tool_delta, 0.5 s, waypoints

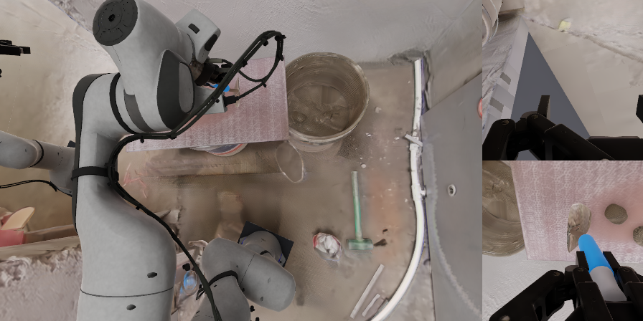R -179 581 296, 9 97 21, -100 9 1, 23. L -914 652 532, 19 88 44, -92 1 39, 89. Camera 1168, -20 97 16, 98 20 0

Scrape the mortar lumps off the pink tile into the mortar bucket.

R492433512501500499477
